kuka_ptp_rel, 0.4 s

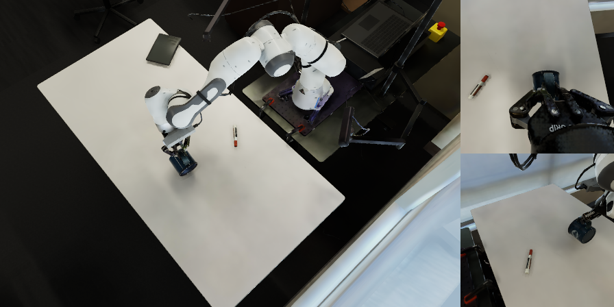R joints -7 44 -13 -82 36 115 59, 692 -122 146, 4 41 -91, 99 -11 0, 26. Camera 1013 548 1587, -30 -33 -89, -74 67 0

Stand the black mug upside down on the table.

PTP_REL {A1 9.56, A2 -4.43, A3 -7.00, A4 -7.01, A5 -11.37, A6 7.77, A7 9.05}
GRIP(0.1)
